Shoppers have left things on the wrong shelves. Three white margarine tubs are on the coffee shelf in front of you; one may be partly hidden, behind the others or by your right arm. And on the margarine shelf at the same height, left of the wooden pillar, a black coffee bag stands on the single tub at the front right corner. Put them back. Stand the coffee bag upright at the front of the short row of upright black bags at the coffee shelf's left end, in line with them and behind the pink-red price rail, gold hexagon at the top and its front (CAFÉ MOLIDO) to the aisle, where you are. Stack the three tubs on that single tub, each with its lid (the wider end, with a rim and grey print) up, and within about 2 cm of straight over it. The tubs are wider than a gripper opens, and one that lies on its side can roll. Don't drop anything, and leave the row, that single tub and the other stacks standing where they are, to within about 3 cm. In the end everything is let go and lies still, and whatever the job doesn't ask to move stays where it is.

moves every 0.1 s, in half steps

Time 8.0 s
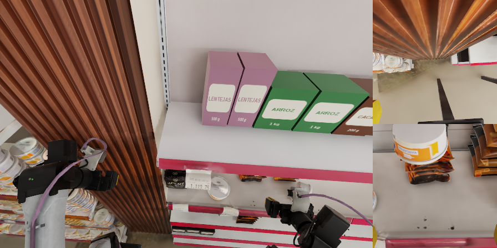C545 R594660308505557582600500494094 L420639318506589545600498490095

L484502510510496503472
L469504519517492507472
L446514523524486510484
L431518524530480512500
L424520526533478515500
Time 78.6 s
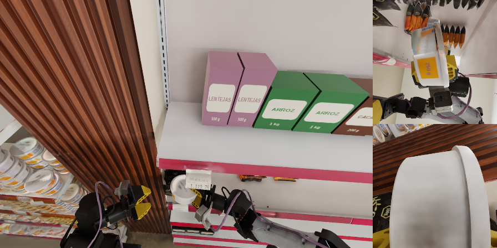C545 R500660314406504535506404527048 L466651305587517547510402516094

R463460498524494510490
R470462501522496509490
R474464502520498511490
R479464500518498510490
R481464500516498509490
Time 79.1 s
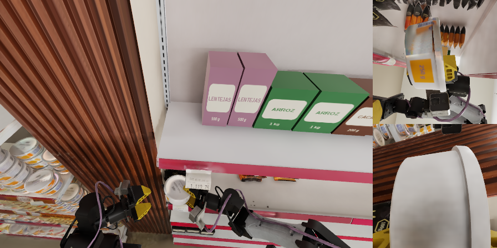C545 R495660314405503532505403522048 L466651305587517547510402516094

R481466500516498509490
R479466500514498509490
R482470498512498508490
R488470498511498510490
R494470500511500510490
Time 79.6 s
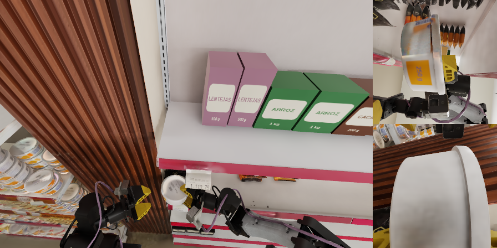C545 R492660313405503530504402520048 L466651304587516546510402516094

R496470501511500510490
R497468501511500510490
R497468501511500510490
R497468501510500509490
R497472501508500509490
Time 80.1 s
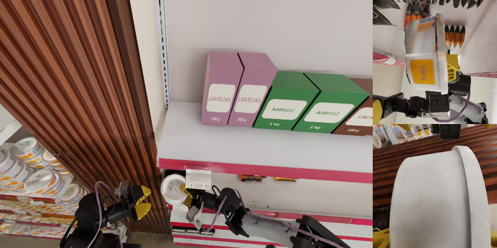C545 R492659314405501530505402519048 L466651304587516546510402516094

R498478499506500506490
R498488499
R500496500
hold
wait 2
L504500506502498501500
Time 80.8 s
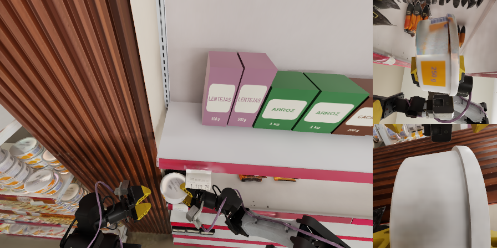C545 R492656314405497530508402516048 L466651304587516546510402516094

L507500511503496499500
L515500518503494499500
L519504527501490498500
L524510535499488497500
L526516542497484497500
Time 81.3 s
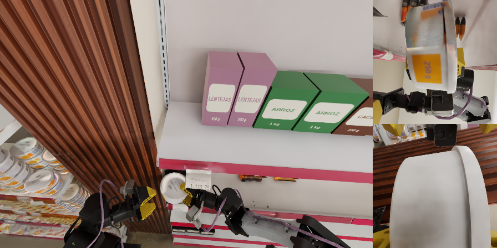C545 R492656314405497530508402516048 L471651304590516541511402513094

L529514547499482497500
L529510547499482496500
L523506545502482494500
L516504541502484494500
L512500533504486495500
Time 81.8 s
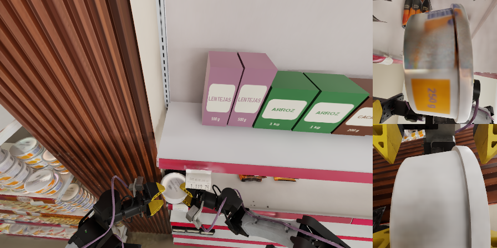C545 R492656314405497530508402516048 L478653308589517543512402515094

L512500527502488494500
L512504523502490494500
L510508520499490496500
L509514518497492497500
L508516513496494499500
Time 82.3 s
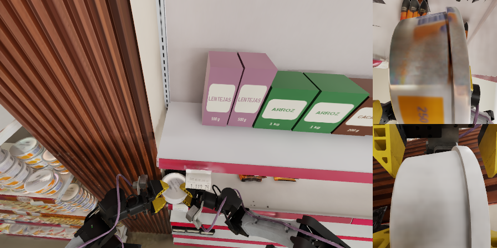C545 R492656314405497530508402516048 L481653310588517544511402515094

L505514512497494497500
L501512511499492497500
L497510510499492497460
L495508509499492497460
L495510509499494497460
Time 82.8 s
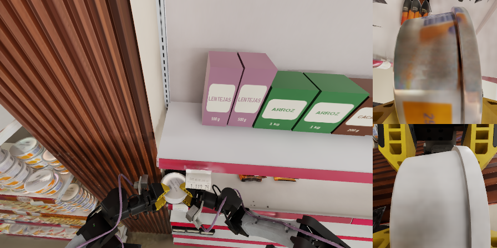C545 R491656314405497530508402516048 L482654311588517544512402515052

L495506509499494497460
R501504498 L498502508499494496460
L499502504501496498460
L496500505501496498460
L496500505
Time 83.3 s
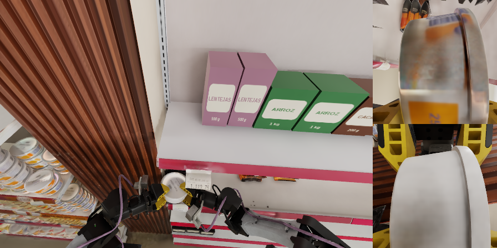C545 R492656314405497531508402516048 L482654311588516545510402516048

L497500503
hold
hold
hold
hold
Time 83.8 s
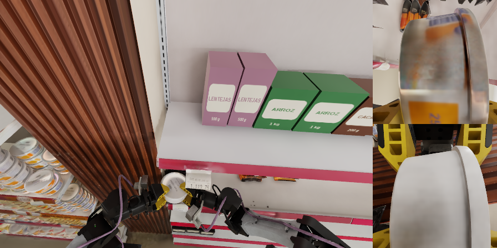C545 R491656314405497530508402516048 L482654311588516545510402516048

R501500498500500500540
R501500498500500500540
R501502498500500500535
R498516499 L503484497
R498518499496500494500 L504482495506504496490
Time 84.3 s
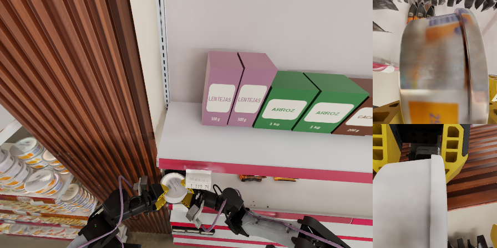C545 R492654314405494530511401513089 L481657312586519547512402518048

R498518499496500494500 L504482495506504496490
R498518499496500494500 L504482495503504497490
R499518497496500494500 L503484497503504497490
R513520492494498494505 L503484497503504497490
R528522484494496494505 L503482497505504497490
R557520479494496494500 L498490493500504500490
R573514475495498496500 L492496493494502504490
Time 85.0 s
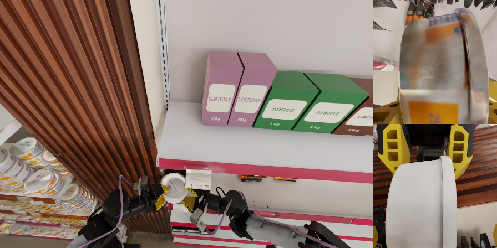C545 R497655311404496529509401515093 L481656312587519546512402518048

R574512478 L488504492489502507490
R553516479495496496500 L490512491489502509490
R533518488493496496500 L478512489486498510490
R523520495493498496500 L470510488486496512490
R518518497493500496500 L465504491486494512490
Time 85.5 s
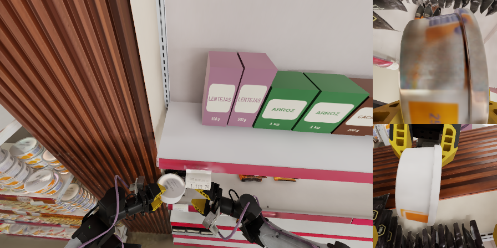C545 R506654308404495529510401513093 L477655311585524547514404525048

R518516497494502498500 L470506490486496512490
R515514499494502498500 L476512488486500512490
R513514500494502498500 L485520489486502512490
R510512503494502498500 L489516490489502509490
R508512502494500498500 L490508493492502506490
